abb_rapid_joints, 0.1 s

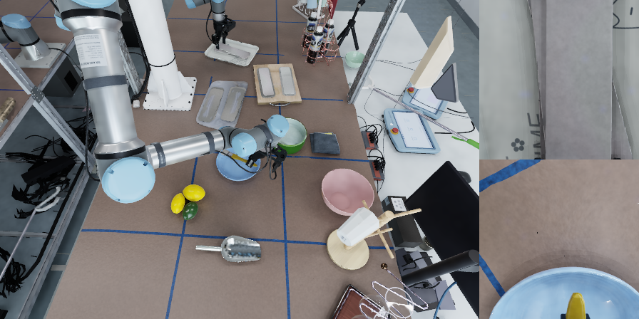R joints 56 -82 92 -82 142 61, 443 -485 61, -29 14 -95, -43 -90 0, 17. L joints -19 -76 -116 -122 -103 -45, 232 436 28, 0 0 -100, -52 -85 0, 68. Camera 431 -1119 1007, -3 56 -83, 100 5 0
T_ROB_R: MoveAbsJ [56.3,-81.7,92.2,-81.7,141.7,60.9], vmax, fine, tool0;
T_ROB_R: g_MoveTo 17.2;
T_ROB_L: MoveAbsJ [-19.4,-75.9,-116.4,-122.3,-102.6,-45.3], vmax, fine, tool0;
T_ROB_L: g_MoveTo 68.4;

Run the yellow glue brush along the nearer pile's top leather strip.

T_ROB_R: MoveAbsJ [54.8,-81.4,89.5,-77.0,140.5,62.9], vmax, fine, tool0;
T_ROB_R: g_MoveTo 6.1;
T_ROB_L: g_MoveTo 68.3;
